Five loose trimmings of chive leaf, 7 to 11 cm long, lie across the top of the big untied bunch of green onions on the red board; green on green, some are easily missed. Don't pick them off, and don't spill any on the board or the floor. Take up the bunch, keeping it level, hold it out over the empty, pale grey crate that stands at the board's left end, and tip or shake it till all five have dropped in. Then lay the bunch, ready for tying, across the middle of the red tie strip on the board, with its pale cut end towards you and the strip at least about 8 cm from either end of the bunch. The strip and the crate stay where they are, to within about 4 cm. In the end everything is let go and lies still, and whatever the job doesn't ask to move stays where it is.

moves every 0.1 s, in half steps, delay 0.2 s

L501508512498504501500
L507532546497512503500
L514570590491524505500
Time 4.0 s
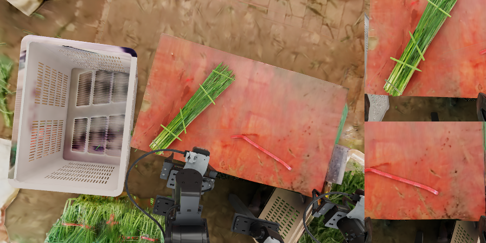C593 R624662190512587548597500476098 L514662220511587548597502476098

L523618620485538506500
L528660631479548506500
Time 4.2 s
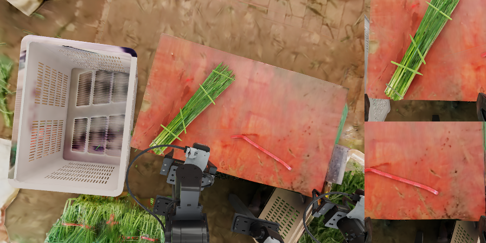C593 R624662190512587548597500476098 L514664225511587549596503474098

L534686621480556504500
L536694602482558501500
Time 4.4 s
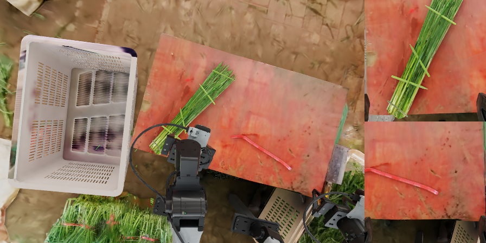C593 R624662190512587548597500476098 L515675237512589544594504466098

L536684573484558501500
L530656545489550497500
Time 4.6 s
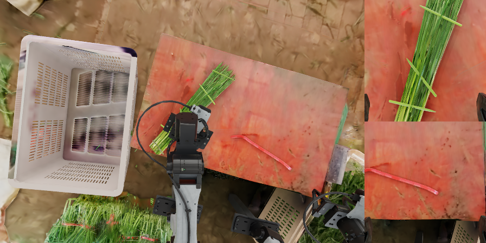C593 R624662190512587548597500476098 L517691249516591538589504454098

L525604522493538496500
L520550505496524495500
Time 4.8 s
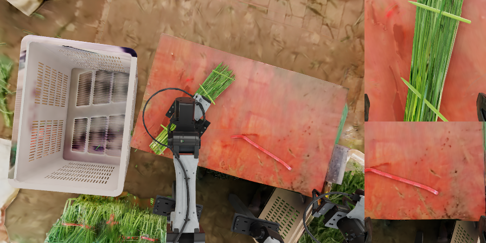C593 R624662190512587548597500476098 L519707256519593531582502443098

L515514502501516496500
L512504499501510496500
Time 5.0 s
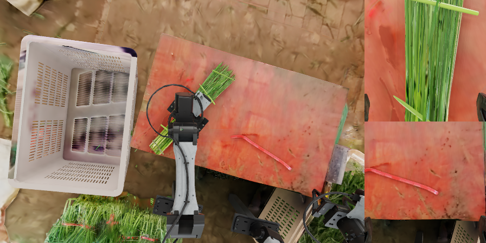C593 R624662190512587548597500476098 L520716257521594527577501436098

L510504499500506494500
L510504499500504494500
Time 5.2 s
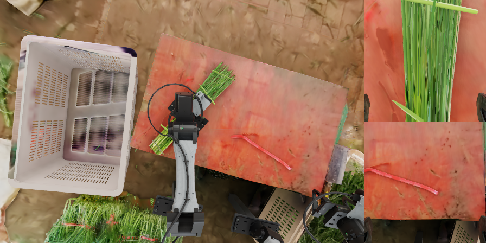C593 R624662190512587548597500476098 L521716258522594526575501434098

L510504499500504494500
L509506495499504496500
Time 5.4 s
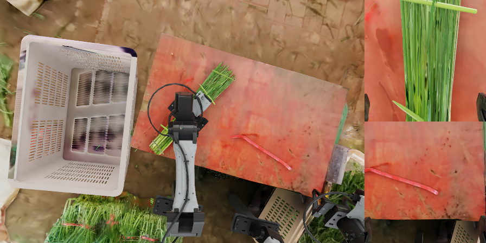C593 R624662190512587548597500476098 L521716258522594527575501434098

L505504496
hold
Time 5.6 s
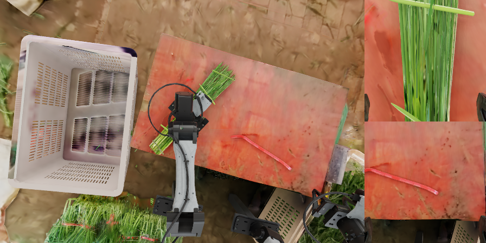C593 R624662190512587548597500476098 L522717258524593527574500433098

hold
hold
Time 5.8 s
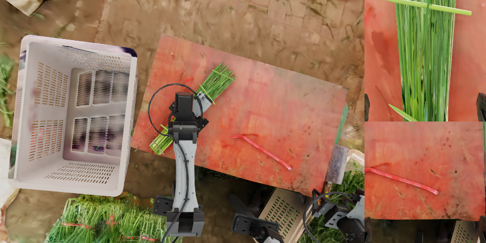C593 R624662190512587548597500476098 L522717257524593526574500432098

hold
L503514503
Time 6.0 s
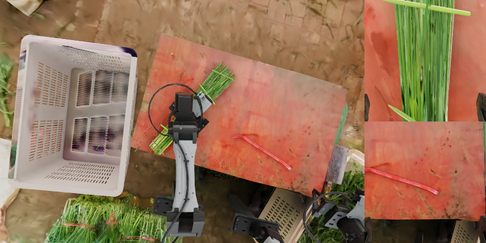C593 R624662190512587548597500476098 L522717257525593526574499432098

L506526507500502500500
L512548511
L519566513
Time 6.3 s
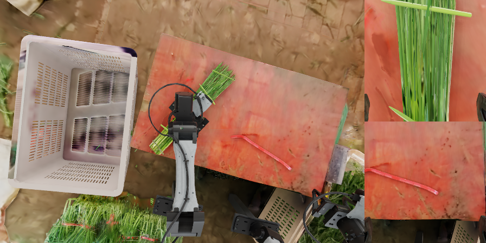C593 R624662190512587548597500476098 L522717258525593527574500432098

L522572512496504499500
L522574510494502500500
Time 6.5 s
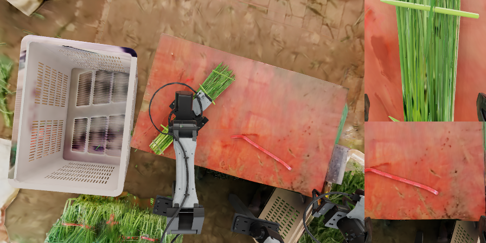C593 R624662190512587548597500476098 L523721260525593528573501432098

L518560511
L517550509
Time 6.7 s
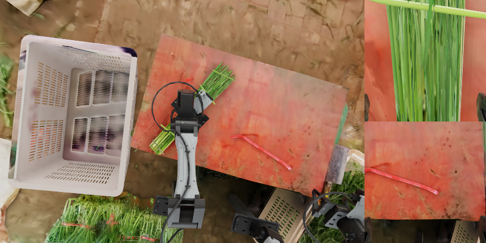C593 R624662190512587548597500476098 L525728261525593527572500431098

L512534505
L509524502
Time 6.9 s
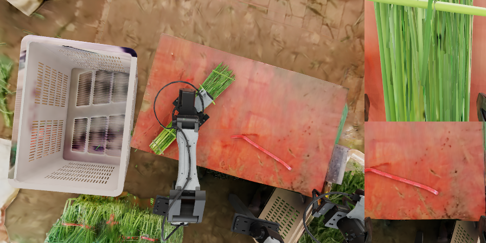C593 R624662190512587548597500476098 L526733262526593526571500430098

L504514501
L504508499
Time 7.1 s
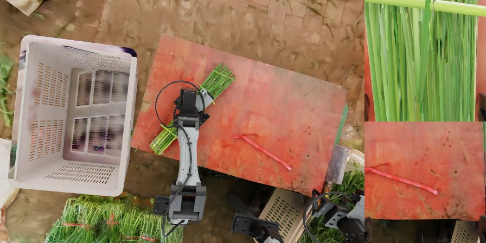C593 R624662190512587548597500476098 L527736263526593526571500429098

L502506499498496501491
L502504499498496501491
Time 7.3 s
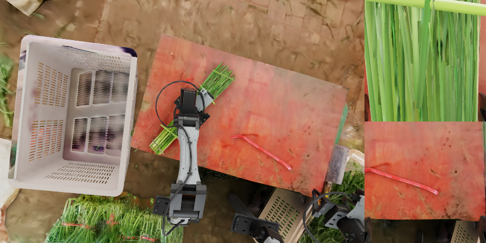C593 R624662190512587548597500476098 L527736263526593526571499430098

L502504499498496501482
L502504499498496501482
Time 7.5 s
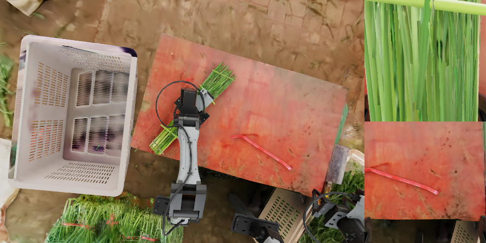C593 R624662190512587548597500476098 L527737263526593526571500430092

L502504499498498501482
L500502500499498502482
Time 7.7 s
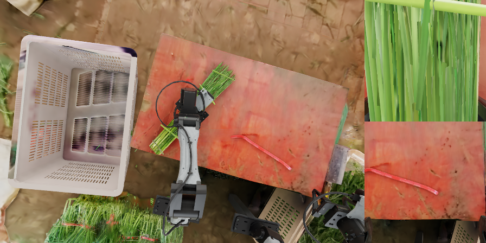C593 R624662190512587548597500476098 L527737263526593525571499430079

L494502502501498502482
L494500502501498502482
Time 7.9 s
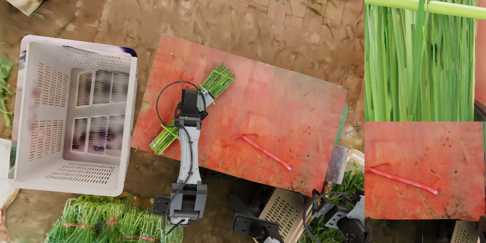C593 R624662190512587548597500476098 L528737263526593525571499430068

L496502501501498502482
L496502501501498502491
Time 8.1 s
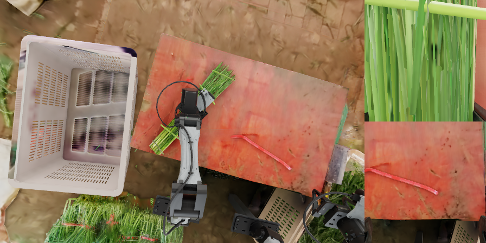C593 R624662190512587548597500476098 L528737263526593525571499430064

L496502501501498502491
L494494502501498502491
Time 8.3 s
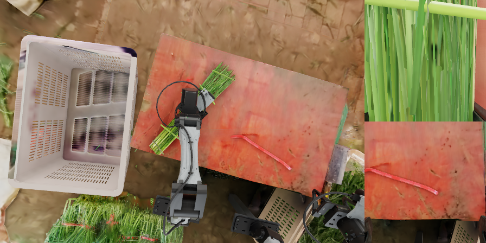C593 R624662190512587548597500476098 L528737263526593525571499430064

L496486501
L498468501
